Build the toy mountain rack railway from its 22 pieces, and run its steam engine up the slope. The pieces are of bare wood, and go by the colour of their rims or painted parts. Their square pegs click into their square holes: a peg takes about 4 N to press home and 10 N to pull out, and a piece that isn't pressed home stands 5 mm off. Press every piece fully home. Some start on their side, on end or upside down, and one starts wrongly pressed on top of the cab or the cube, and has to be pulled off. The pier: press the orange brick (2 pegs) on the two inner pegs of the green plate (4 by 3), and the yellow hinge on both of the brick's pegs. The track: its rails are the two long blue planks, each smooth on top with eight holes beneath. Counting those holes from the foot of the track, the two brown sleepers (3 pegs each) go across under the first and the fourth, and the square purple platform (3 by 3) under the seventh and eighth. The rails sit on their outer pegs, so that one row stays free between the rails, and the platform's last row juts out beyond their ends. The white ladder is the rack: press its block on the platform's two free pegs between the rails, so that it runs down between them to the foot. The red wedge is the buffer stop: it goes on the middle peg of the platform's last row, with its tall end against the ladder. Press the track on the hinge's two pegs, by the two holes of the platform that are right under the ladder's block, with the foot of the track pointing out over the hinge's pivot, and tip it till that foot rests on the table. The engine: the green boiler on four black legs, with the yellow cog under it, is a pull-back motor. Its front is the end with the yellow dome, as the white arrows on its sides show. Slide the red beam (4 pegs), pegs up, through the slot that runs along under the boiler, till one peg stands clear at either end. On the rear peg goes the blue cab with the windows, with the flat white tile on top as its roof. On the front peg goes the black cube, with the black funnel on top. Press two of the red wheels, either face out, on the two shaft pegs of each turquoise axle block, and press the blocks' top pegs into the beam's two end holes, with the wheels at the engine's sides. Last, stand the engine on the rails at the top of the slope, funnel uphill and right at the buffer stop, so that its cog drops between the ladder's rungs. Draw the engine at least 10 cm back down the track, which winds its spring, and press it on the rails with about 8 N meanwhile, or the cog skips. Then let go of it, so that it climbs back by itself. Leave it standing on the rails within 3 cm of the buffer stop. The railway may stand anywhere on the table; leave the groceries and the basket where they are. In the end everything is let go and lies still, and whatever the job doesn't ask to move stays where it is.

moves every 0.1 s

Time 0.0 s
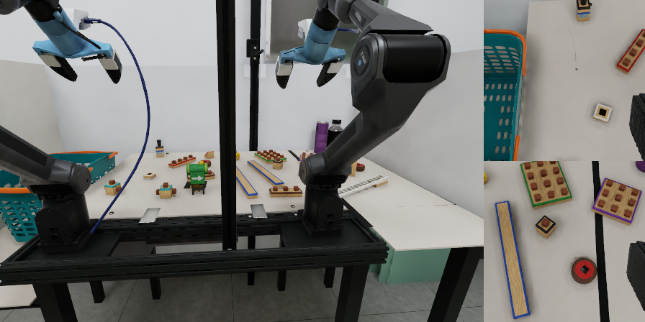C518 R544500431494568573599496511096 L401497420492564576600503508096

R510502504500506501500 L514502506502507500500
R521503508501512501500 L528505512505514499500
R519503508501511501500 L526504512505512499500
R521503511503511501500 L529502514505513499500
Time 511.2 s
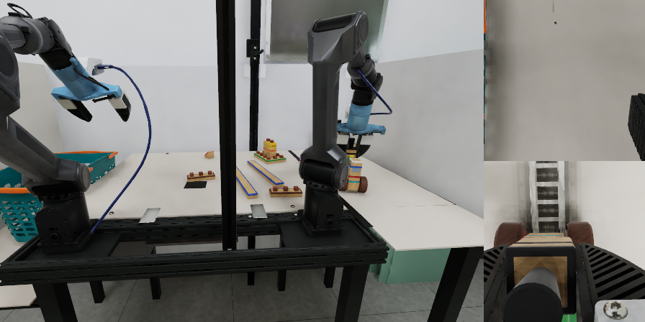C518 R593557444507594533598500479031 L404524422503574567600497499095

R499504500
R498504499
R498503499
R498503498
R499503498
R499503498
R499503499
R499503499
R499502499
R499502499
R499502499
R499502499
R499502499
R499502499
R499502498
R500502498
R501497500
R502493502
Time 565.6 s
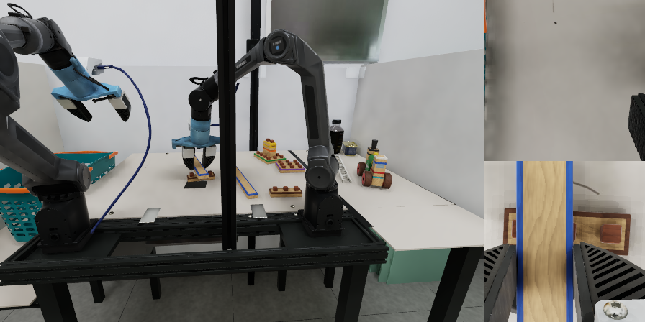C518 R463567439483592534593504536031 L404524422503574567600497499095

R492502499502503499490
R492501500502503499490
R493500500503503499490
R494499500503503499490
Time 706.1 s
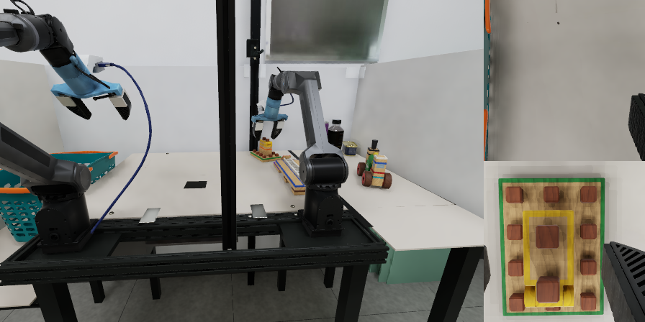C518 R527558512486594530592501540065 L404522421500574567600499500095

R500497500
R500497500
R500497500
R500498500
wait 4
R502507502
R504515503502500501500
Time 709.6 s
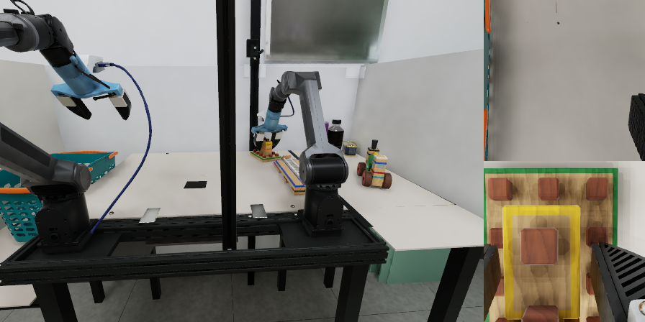C518 R527569512485594532592502540043 L404522421500574567600499500095

R500499500500500500460
R500498499500500500467
R499499499499500500469
R499499499500500500469
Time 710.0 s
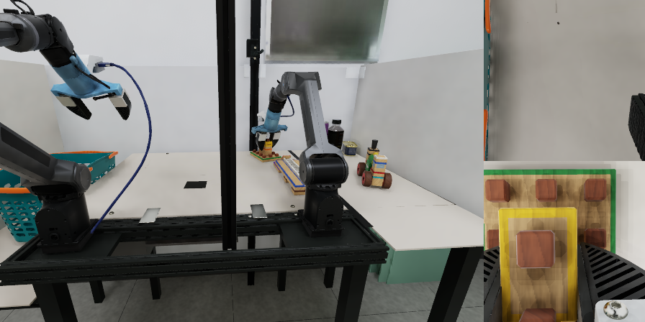C518 R527569512485594532592502540031 L404522421500574567600499500095

R500499499500500500469
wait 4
R490492492500497500490
R480484486501493500490
R470484478501490500490
R462485476501487500490
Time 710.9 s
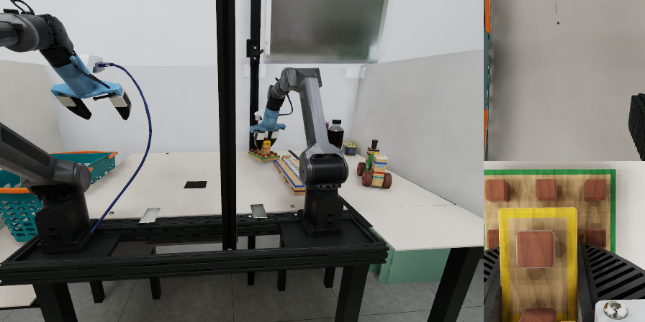C518 R523567507483594529589502545031 L404522421500574567600499500095

R462488477502488500490
R463491477502488501490
R464493476502488501490
R466492480503489501490
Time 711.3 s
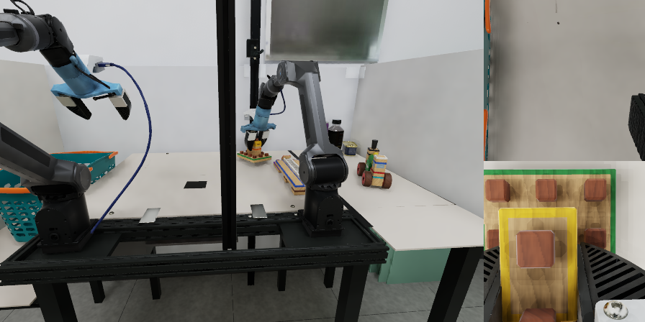C518 R512566497480595525583503556031 L404522421500574567600499500095

R465492480503488501490
R464492479504488501490
R466492479504489501490
R465493478504488501490
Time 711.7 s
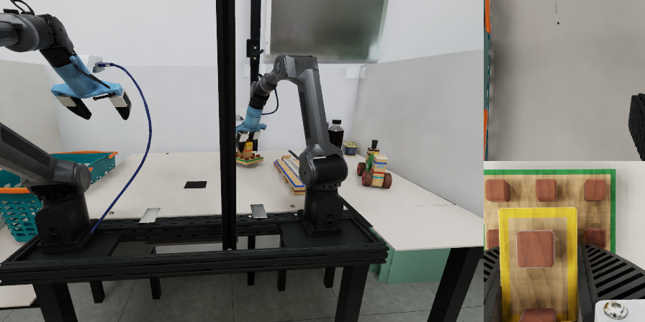C518 R502565488477595522575503566031 L404522421500574567600499500095

R464493477503488501490
R466494478503489501490
R466495477503488502490
R465495476504487502490
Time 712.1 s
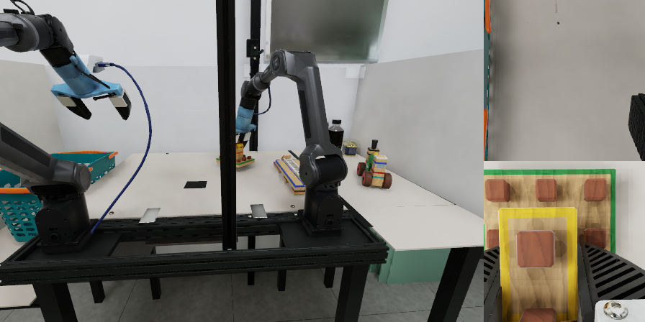C518 R492565479474595518565504576031 L404522421500574567600499500095

R467496477504488502490
R466496476504488502490
R468497477504488502490
R471497480503489502490
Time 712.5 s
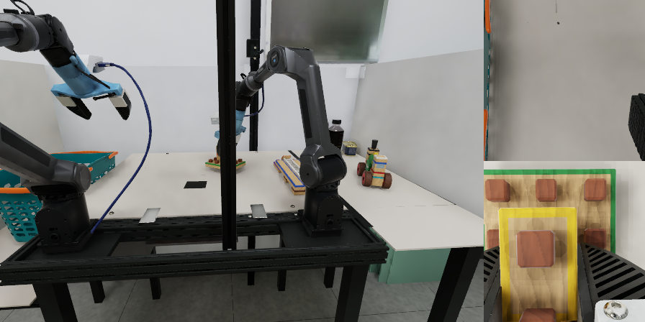C518 R484565471471595515556503583031 L404522421500574567600499500095

R476497485503491502490
R481499490503493502490
R484501493503494502490
R486502494503495502490
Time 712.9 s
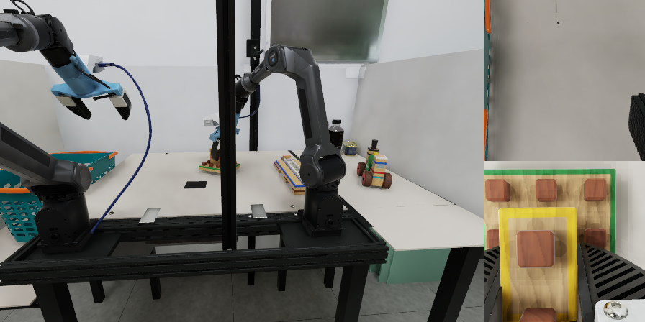C518 R478567465470594513548504588031 L404522421500574567600499500095

R487502495503496502490
R488502496503496502490
R489501498503497502490
R490501499503497502490
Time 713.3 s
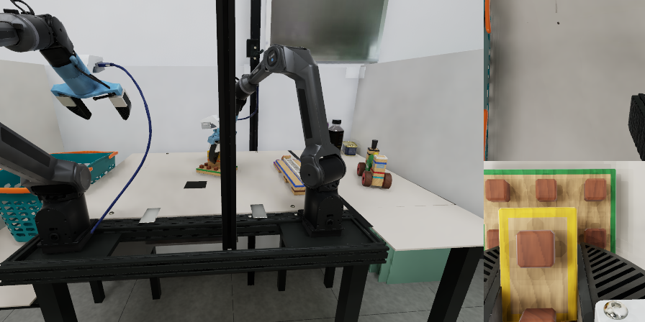C518 R476568463469594512545503589031 L404522421500574567600499500095

R492502500503498501490
R493504501502499501490
R494502502
R495502503
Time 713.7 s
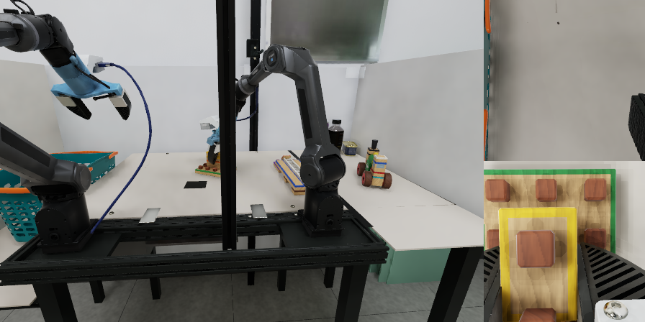C518 R475569463468594512544503590031 L404522421500574567600499500095

R495502502
R495501502
R495502502
R495502502
R496501502
R498501501
